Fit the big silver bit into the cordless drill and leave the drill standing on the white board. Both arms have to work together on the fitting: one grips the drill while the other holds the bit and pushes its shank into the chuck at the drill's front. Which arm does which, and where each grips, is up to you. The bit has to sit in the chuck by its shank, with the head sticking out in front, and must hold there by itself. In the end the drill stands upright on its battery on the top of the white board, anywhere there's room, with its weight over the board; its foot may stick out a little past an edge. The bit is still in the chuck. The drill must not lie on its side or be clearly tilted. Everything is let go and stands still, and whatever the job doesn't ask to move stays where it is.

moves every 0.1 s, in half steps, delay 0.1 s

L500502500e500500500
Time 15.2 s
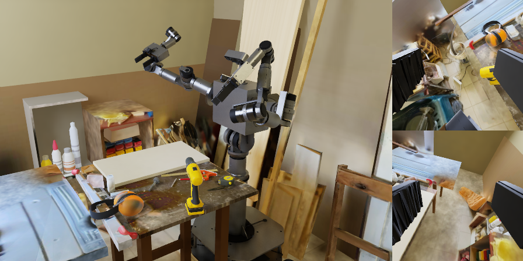C520 R416591796428541445433477571072e423607855 L520593589435563457482542589072e558600578

R503494499 L494506501501504496500e500502500
R503494499 L489512502498510489500e498504499
L485518504497514483500e498506499
L481524504496516478500e497508501
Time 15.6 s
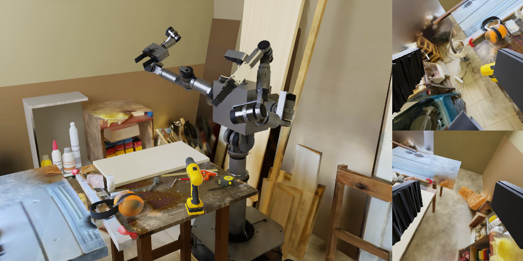C520 R416591796428541445433477571072e423607855 L518595589437566459490545589072e558601578

L478530504496520473500e497510501
L476536503497524472500e497514498
L473542504498526470500e497516498
L473548504498530467500e497518498
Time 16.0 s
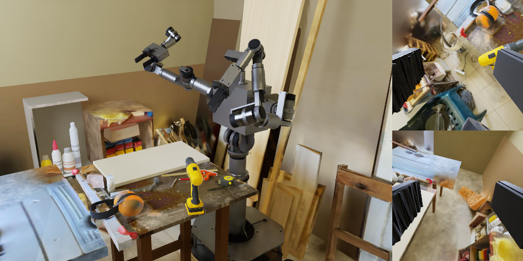C520 R416591796428541445433477571072e423607855 L513603589447578467516548586072e557604578

L473550504499534466500e497518498
L473554504502534468500e497518498
L473558504504536469500e497522498
L473560504507538468500e497522498
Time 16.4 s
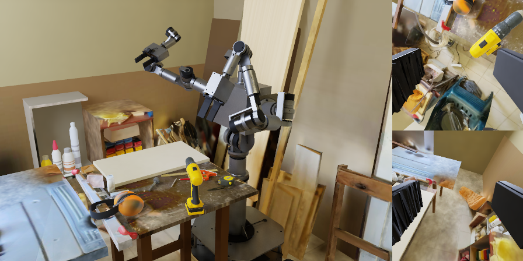C520 R416591796428541445433477571072e423607855 L508614590461589479550540576072e556608578

L474562502507538471500e498520499
L477562502508536474500e498522499
L480562501511536476500e498522499
L480562501513536480500e498522499
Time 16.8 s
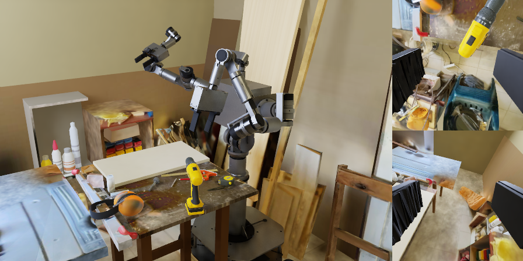C520 R416591796428541445433477571072e423607855 L503627590476597494577523559072e556612578

L483562500514534483500e498522499
L486560500513530485500e500520500
L488556497513528487500e500518500
L488552497514526490500e500516500
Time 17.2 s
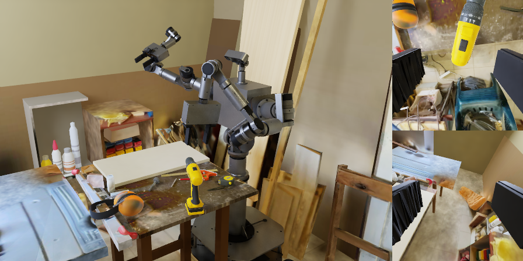C520 R416591796428541445433477571072e423607855 L500640590488599507592509539072e556616577

L489546498513522492500e500516500
L492542497512518493500e500514500
L495536497511514495500e501514498
L497528498509512497500e501510498
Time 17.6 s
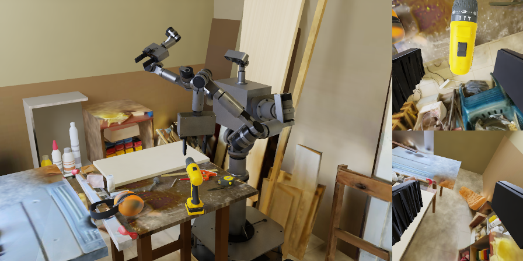C520 R416591796428541445433477571072e423607855 L498649589495599516597501525072e556619577

L496520499507508500500e501508498
L497510501e501506498
L497504501e500502500
hold
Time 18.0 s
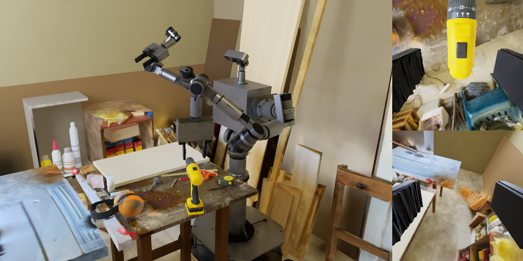C520 R416591796428541445433477571072e423608854 L498652589496598519598499521072e556620577

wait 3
R496502495e496504495
R487504479496496495500e488512485
R476508460493494488500e479524471
R465516440492492483500e470534458
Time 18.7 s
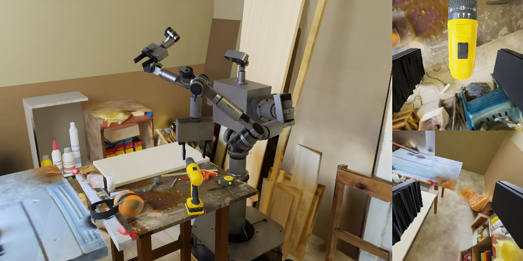C520 R414592793429542443432480570072e421610852 L498652589496598519598500521072e556621577

R457520420487490479500e466546443
R447530399488488475500e463558429
R441546383490488472500e465568419
R441562369491490470500e469576407
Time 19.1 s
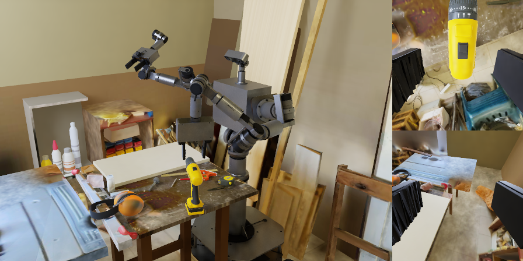C520 R402598771443547433424501565072e414622837 L498652589496598519598500521072e556621577

R445582352494490469500e478584396
R454600339498490470500e490590390
R468620329502492472500e505592385
R487636322506492477500e519594382
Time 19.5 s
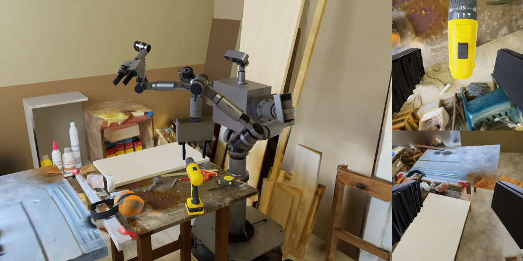C520 R392618737458556429423519560072e412640815 L498652589496598519598500521072e556621577

R513652320511492481500e536594382
R539660324513490485500e551590385
R563662331516488491500e564586391
R588660340517486497500e575580399
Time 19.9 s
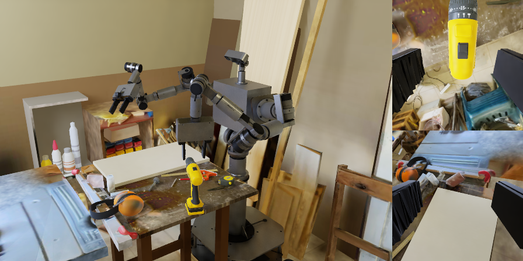C520 R398650700468566432421522557072e421659792 L498652589496598519598500521072e556621577

R610650355515482503500e585572410
R625636372514480507500e589562422
R633620389513480509500e589552432
R636600406511480512500e588544441
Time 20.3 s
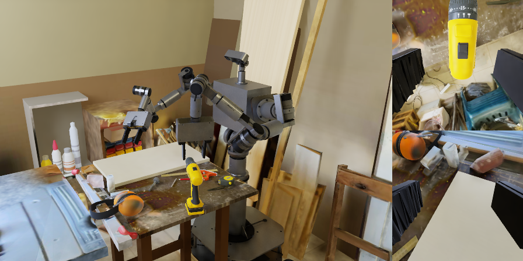C520 R422679672474571435413512548072e438672775 L498652589496598519598500521072e556621577

R629582423508482513500e582536454
R618562440504482512500e571528466
R601546454502484511500e558520474
R573532470502488508500e544512481
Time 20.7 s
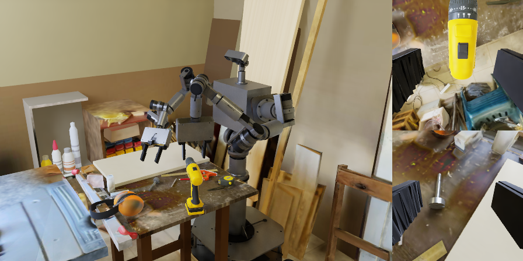C520 R446692659475571434407502537072e453678767 L498652589496598519598500521072e556621577

R543516483501494506500e525506488
R516506494e509502494
hold
hold
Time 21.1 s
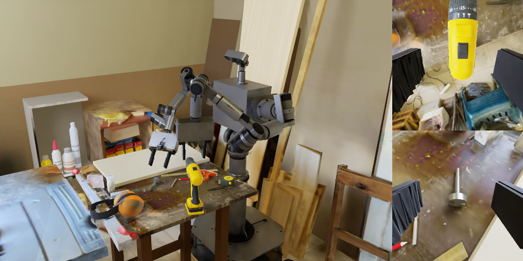C520 R452695657476571434406500534072e457680765 L498652589496598519598500521072e556621577

hold
hold
R499508494501500498478 L502510504500502500500
R497518491501500498478 L504520508
R496522488500500500492 L506526509
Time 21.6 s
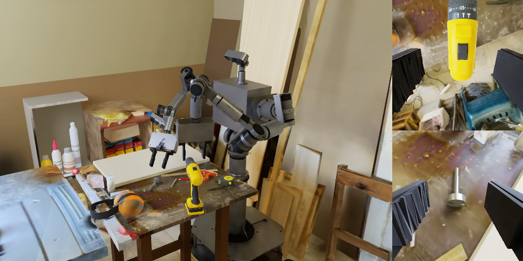C520 R451696656476571434406500535052e457680765 L498654590496598519598500520072e557622577

R496524488 L504528508
R497524491 L504528508
R497524491 L504526508499500497500
R497526491 L504526508
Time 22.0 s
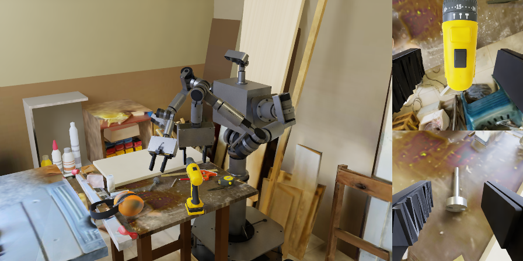C520 R450701653476571434406500535050e458680765 L499659591497598519598499520072e558626576

R498524492 L502528508
R497524493 L500528507
R497526493 L501528506
R499526494 L501528506
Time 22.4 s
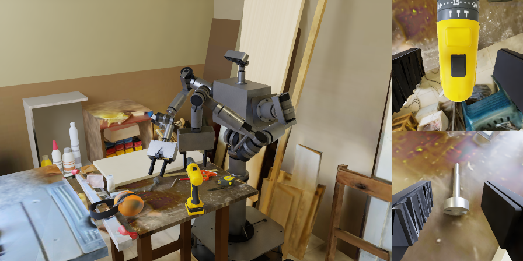C520 R450706651476571434406500535050e459681766 L499665593497598519598499520072e559629576

R499526494 L501528506
R498520496 L501528506
R498516496 L499528504
R498512496 L499524504
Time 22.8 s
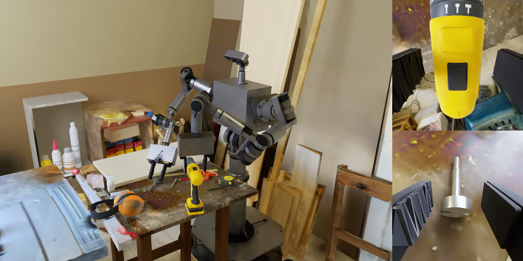C520 R449710650476571434406500535050e460682766 L499670594497598519598499520072e561632576

R499512497 L499518504
R501508498 L501516503
L501514503
R500500500500502500460 L502508501500500500460
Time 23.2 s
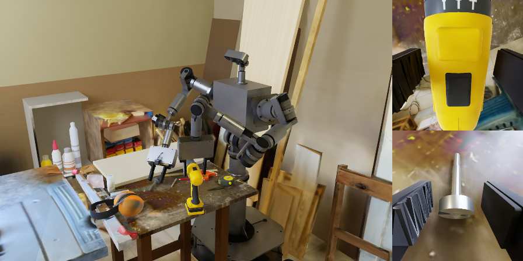C520 R449712650476571434406500535050e460682766 L499674595497598520598499520072e561635576

R500500500500500500460 L500504500500500500460
R500500500500500500467 L500500500500500500460
R499500502500500500467 L500500500500500500460
R500500500500500500467 L500500500500500500460
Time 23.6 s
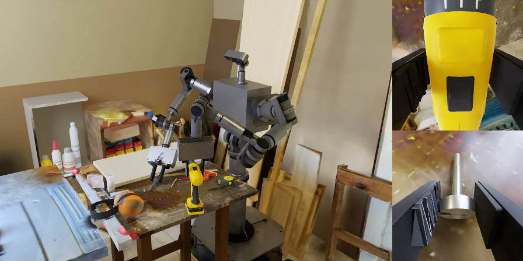C520 R449712650475571434406500535033e460682766 L498674595497598520598499520053e562635576

R499494502 L500494500
R502488504 L500488500
R501482506 L500480500
R503478507 L500476500
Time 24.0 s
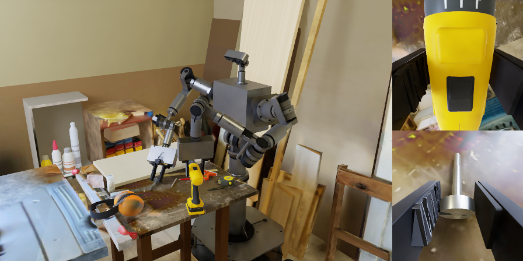C520 R450711651475572435406499535033e460682766 L499673595498598519598498520053e561634576

R503476507 L497472501
R503474507 L497472501
R502472508 L497470501
R503472507 L500470500
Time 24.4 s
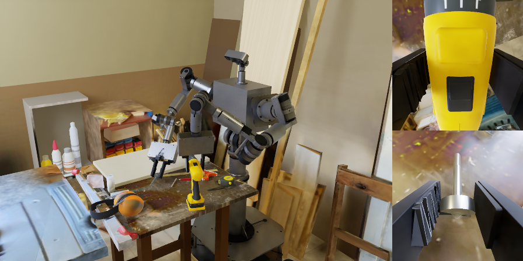C520 R451706652475571435406499535033e459681766 L499668595498598519598498520053e559631576

R503474507 L499470502
R503472507 L497472501
R502472508 L498470499
R502474508 L500470500
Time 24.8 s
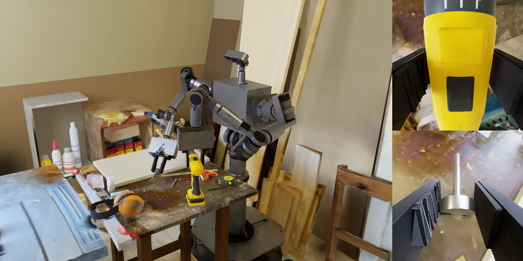C520 R451700654475571435406499535033e458680765 L499662595498598519598498520053e558628577

R503474509 L499472502
R503472507 L497472501
R501482503 L497482501
R500494500 L499494502
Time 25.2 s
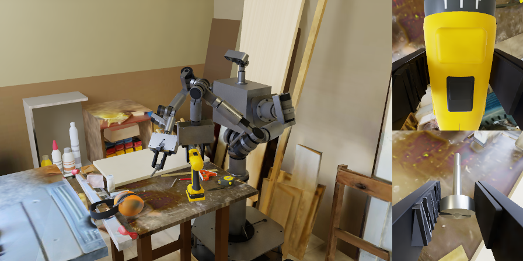C520 R452696656475572435406499535033e458679764 L499657595498598519598498520053e556625577

hold
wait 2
R497502505502500497490e497500501
R493506517507498493490e492500504
R488510533511492488490e486500510
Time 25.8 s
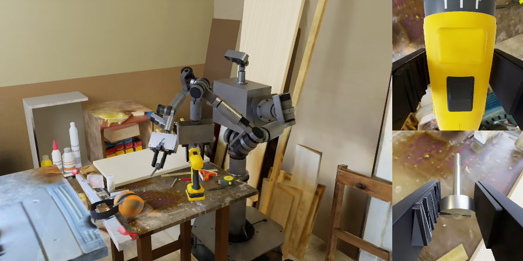C520 R451696657477573436406501534033e457679764 L499657595498598519598498520053e556625577

R484508549515488481490e480500515
R482504563517484475490e475498519
R486490570513476473490e470496523
R489476581507470471490e467496528
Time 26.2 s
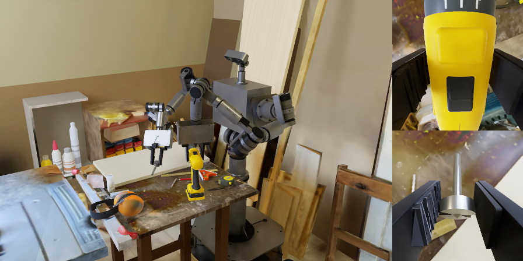C520 R449696670499583444403514521033e452678768 L499657595498598519598498520053e556625577

R491458588501464469490e464494531
R493438596493460471490e462492532
R492422601485456476490e462490535
R491414607477454480490e461488536
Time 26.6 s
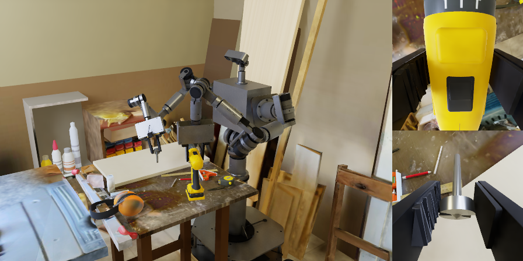C520 R448686688530579446406532495033e445677773 L499657595498598519598498520053e556625577

R486408611470454484490e463488538
R484412613465456491490e467488535
R484420610463460497490e470488533
R485432601466466501490e474488531
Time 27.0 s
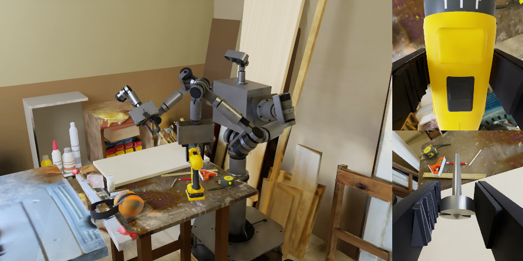C520 R446665714558560445420533451033e437674781 L499657595498598519598498520053e556625577

R487448583471474504490e478490526
R491464564478480504490e485492519
R494480537486488503490e491496510
R497492512494498501490e497498505
